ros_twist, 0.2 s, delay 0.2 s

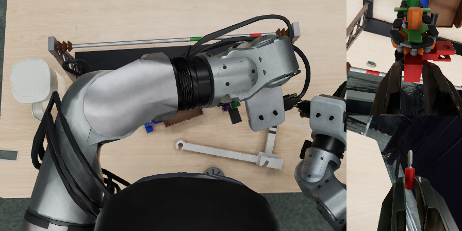R 282 -281 172, 89 -43 -12, -31 -80 52, 9. L 296 -74 231, 25 9 -96, -34 94 0, 20. Camera 109 20 821, 18 0 -98, 2 -100 0

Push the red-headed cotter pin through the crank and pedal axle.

right_twist: {linear: {x: 0.020, y: 0.082, z: 0.009}, angular: {x: -0.50, y: -0.10, z: 0.53}}
right_gripper: {position: 0.000}
left_twist: {linear: {x: -0.001, y: 0.003, z: -0.003}, angular: {x: 0.00, y: 0.00, z: 0.00}}
left_gripper: {position: 0.000}
